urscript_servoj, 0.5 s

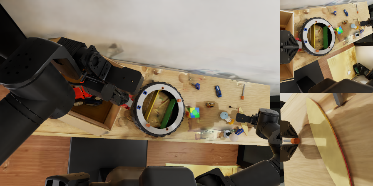R joints 50 -126 29 -81 -33 17 24, 261 -829 23, -11 -66 -74, 98 -18 0, 14. L joints 6 137 29 -111 85 10 -77, 314 113 419, -20 -54 -82, -94 34 0, 0. Camera 277 230 1019, 9 -27 -96, 8 -96 28
servoj([0.8769, -2.2041, 0.5086, -1.4167, -0.5783, 0.2958, 0.4108]) # right
rq_move(222) # right
servoj([0.1050, 2.3958, 0.5097, -1.9329, 1.4807, 0.1809, -1.3471]) # left
rq_move(255) # left

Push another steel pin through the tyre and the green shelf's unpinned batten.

servoj([0.7712, -2.2559, 0.6035, -1.4700, -0.5866, 0.2695, 0.4197]) # right
rq_move(255) # right
